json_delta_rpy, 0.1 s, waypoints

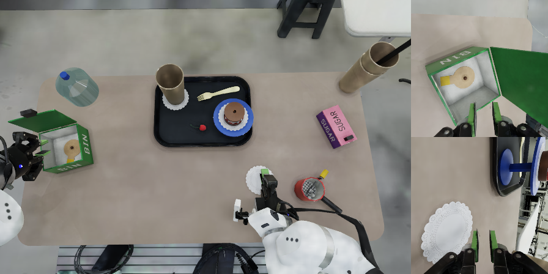R 399 -201 52, 83 1 -56, 56 0 83, 20. L 471 457 162, 50 1 -87, 87 1 50, 26. Camera 314 -17 875, 25 1 -97, -1 -100 -1

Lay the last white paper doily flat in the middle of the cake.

{"right": {"position": {"x": 0.6, "y": 0.0, "z": -28.3}, "rotation": {"roll": 0.6, "pitch": 0.1, "yaw": 0.3}, "grip": 0.22}, "left": {"position": {"x": 0.2, "y": 0.3, "z": -0.2}, "rotation": {"roll": 0.1, "pitch": 0.0, "yaw": 0.0}, "grip": 0.29}}
